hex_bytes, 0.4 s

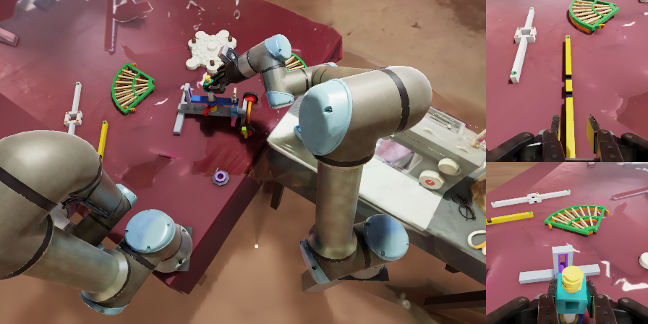R -127 794 734, -73 65 19, 24 -1 97, 33. L -526 892 400, -10 70 70, 99 7 7, 33. Camera 975, -1 88 47, 100 1 0

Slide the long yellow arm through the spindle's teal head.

800800800800800800FFE7FE7EC91A7CD7FA7B09CD
